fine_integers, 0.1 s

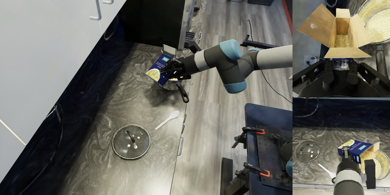R 639 -136 198, 78 -4 -63, -62 -16 -77, 39. Camera 579 513 836, 14 -61 -78, -97 -23 0
63944,-13636,19832,-18345,16022,-9223,3860

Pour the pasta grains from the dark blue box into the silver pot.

63963,-13655,20300,-18333,15945,-9333,0
